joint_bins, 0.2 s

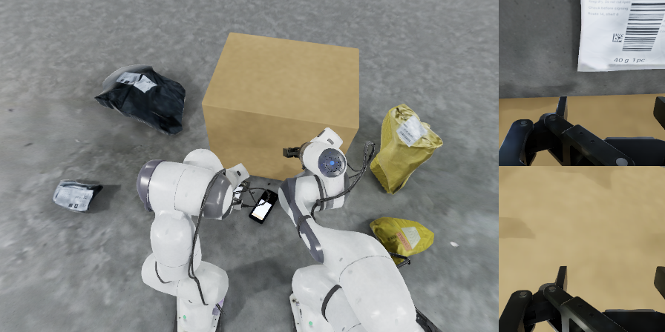R joints 5 -47 7 -162 1 155 5, 439 -136 380, 64 4 -76, -8 100 -1, 88. L joints -13 12 0 -162 -1 204 0, 470 117 74, 49 -11 -86, 21 98 0, 88. Camera -156 32 1220, 53 2 -85, 4 -100 1

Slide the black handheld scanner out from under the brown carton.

128 128 128 128 128 128 128 255 128 128 128 128 128 128 128 255
